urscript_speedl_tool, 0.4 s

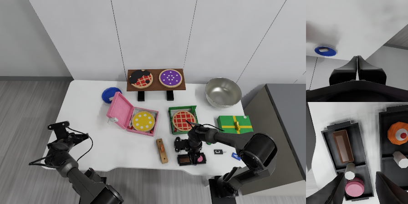R 200 917 286, 3 100 -2, 12 2 99, 37. L -367 781 322, -19 77 62, -96 0 -29, 0. Camera 982, 0 84 55, 100 0 0

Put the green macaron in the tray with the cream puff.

speedl(in_tool([-0.084, 0.086, -0.004, 0.00, 0.00, 0.35]), a=5) # right
rq_move(146) # right
speedl(in_tool([0.000, 0.000, 0.000, 0.00, 0.00, 0.00]), a=5) # left
rq_move(255) # left
